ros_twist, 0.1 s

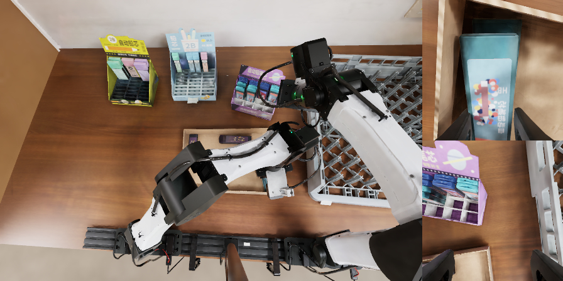R 391 -160 203, 51 -3 -86, -14 -99 -4, 61. L 228 -107 33, 0 1 -100, -22 97 1, 30. Camera 40 10 750, 37 9 -93, 5 -100 -7

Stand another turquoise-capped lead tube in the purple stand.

right_twist: {linear: {x: -0.027, y: 0.110, z: 0.028}, angular: {x: 0.11, y: 0.06, z: 0.29}}
right_gripper: {position: 0.062}
left_twist: {linear: {x: 0.001, y: 0.028, z: 0.060}, angular: {x: 0.05, y: -0.08, z: 0.02}}
left_gripper: {position: 0.019}
